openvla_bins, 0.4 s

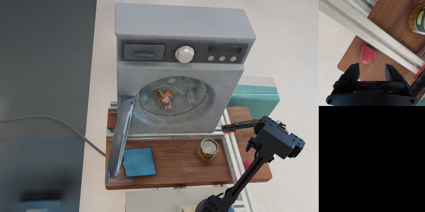R 335 172 980, -15 55 82, -64 -69 34, 48. Camera 922, 11 -61 -78

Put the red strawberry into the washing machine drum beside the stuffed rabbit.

128 134 136 120 134 142 255
